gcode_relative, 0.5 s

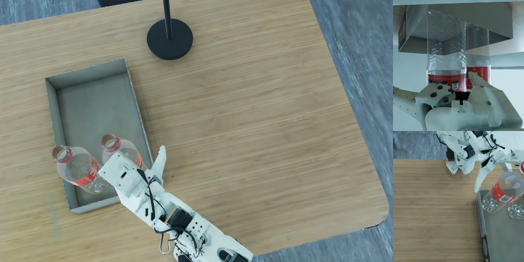R 147 109 142, 71 57 -41, -62 78 2, 98. Camera -19 18 810, 30 -9 -95, -25 -97 1

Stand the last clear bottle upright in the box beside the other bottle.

G91 G1 X-11.2 Y-11.5 Z8.0 A-3.2 B3.9 C-0.2 S99.1
